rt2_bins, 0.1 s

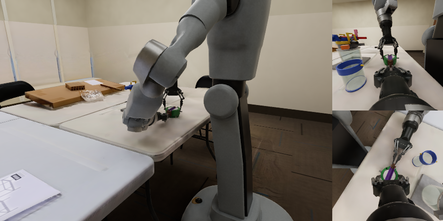R 290 -8 35, -13 23 -97, 88 48 0, 80. L 286 58 22, 7 -96 -26, -100 -7 0, 11. Camera -246 975 371, 49 -82 -29, -86 -51 0

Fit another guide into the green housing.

0 128 128 128 128 128 128 156 128 127 128 128 128 128 255
